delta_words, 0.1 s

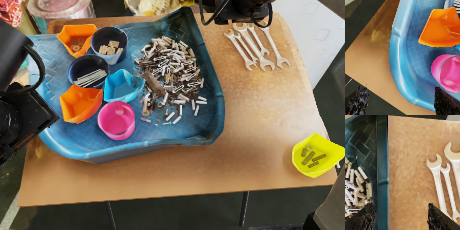R 148 423 456, -15 89 43, 98 7 20, 52. L -216 377 144, -9 96 28, 71 -13 69, 65. Camera 553, 3 91 42, 100 -4 0

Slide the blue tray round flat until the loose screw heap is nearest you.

R left 41 down 37 away 59 tipaway 4 ccw 1 tipleft 2 close 1 L right 15 down 29 near 5 tipaway 1 ccw 16 tipright 4 close 1
